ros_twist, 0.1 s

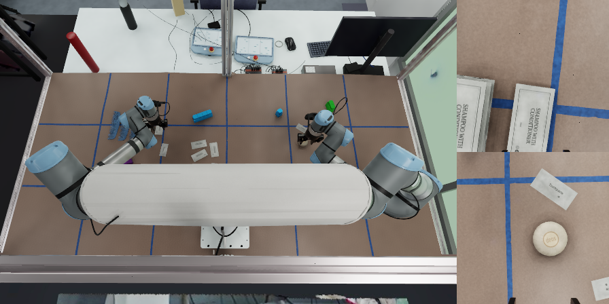R 427 -459 140, 0 0 -100, -5 -100 0, 58. L 560 411 43, 0 -1 -100, 8 -100 1, 58. Camera -160 4 1564, 35 -1 -94, -1 -100 1

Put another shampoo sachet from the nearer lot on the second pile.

right_twist: {linear: {x: 0.000, y: 0.000, z: 0.000}, angular: {x: 0.00, y: 0.00, z: 0.00}}
right_gripper: {position: 0.058}
left_twist: {linear: {x: -0.311, y: -0.048, z: -0.003}, angular: {x: 0.00, y: 0.00, z: 1.24}}
left_gripper: {position: 0.058}
